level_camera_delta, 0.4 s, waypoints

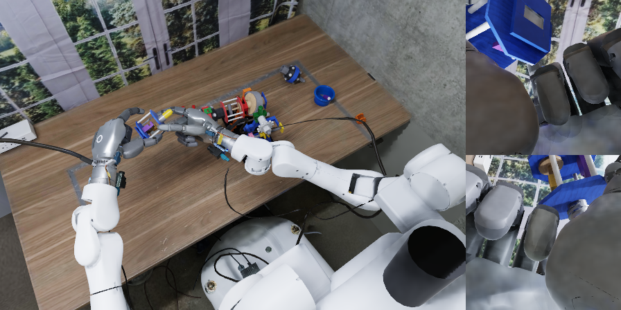R -195 766 531, -94 -10 -31, 32 -52 -80, 67, tips -67 -116 238, -68 -200 238, -24 -130 145, -1 -129 144, 15 -131 138. L -225 755 515, 53 62 57, -61 -18 77, 73, tips -66 126 223, -68 214 222, -26 152 124, -7 162 127, 13 158 114. Camera 1093, 0 87 50, 100 0 0

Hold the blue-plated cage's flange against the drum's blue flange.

R500500500500500500458t500500500i500500500r500500500l500500500 L445486476499498496502t500500500i500500500
